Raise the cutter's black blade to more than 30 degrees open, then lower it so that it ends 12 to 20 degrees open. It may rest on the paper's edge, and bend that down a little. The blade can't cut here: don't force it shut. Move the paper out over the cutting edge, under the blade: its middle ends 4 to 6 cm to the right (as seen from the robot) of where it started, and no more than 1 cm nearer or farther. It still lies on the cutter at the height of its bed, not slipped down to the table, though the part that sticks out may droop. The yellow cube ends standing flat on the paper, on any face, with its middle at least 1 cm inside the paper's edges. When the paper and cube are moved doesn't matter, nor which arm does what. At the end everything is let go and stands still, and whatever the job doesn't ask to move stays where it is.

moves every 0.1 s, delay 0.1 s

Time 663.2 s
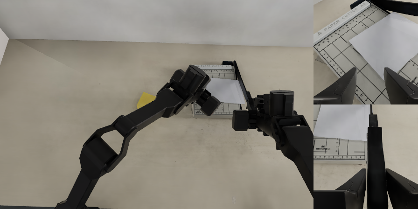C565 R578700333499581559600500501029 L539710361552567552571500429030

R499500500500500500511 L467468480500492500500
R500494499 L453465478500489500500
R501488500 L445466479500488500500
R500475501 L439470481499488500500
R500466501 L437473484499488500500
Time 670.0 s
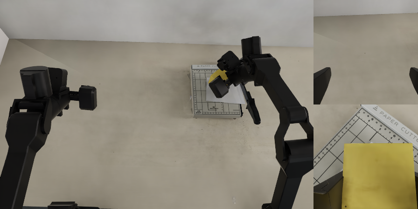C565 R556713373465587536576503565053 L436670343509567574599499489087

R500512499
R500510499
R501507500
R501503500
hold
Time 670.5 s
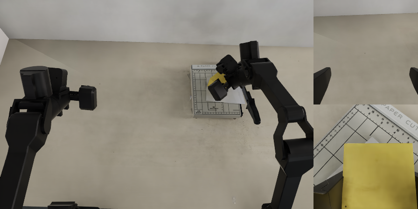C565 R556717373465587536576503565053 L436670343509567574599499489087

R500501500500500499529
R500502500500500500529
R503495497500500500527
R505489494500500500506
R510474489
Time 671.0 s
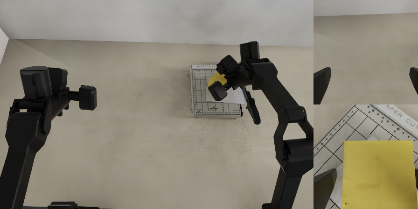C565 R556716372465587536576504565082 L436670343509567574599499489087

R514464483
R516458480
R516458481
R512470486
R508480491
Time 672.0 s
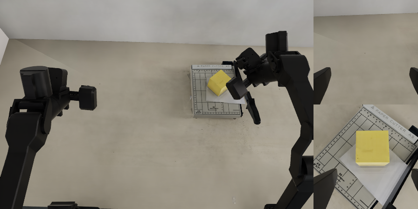C565 R565694363465586536576504564081 L436670343509567574599499489087

hold
hold
hold
hold
hold
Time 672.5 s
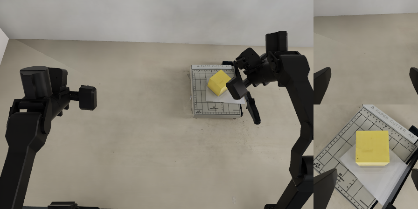C565 R565694363465586536576504564081 L436670343509567574599499489087

hold
hold
hold
hold
hold
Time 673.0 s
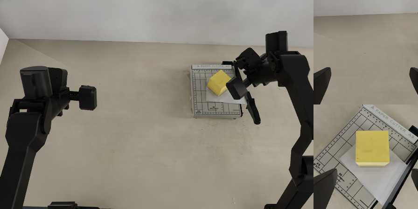C565 R565694363465586536576504564081 L436670343509567574599499489087

done
